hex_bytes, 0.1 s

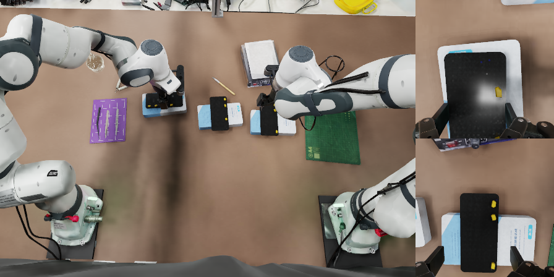R 267 1011 524, 0 100 0, 100 0 -2, 88. L -184 1085 609, -1 100 1, 4 1 -100, 75. Camera 1118, 0 93 36, 100 0 0

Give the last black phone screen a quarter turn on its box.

8008008008008008000018187DD79C81F8018043E7
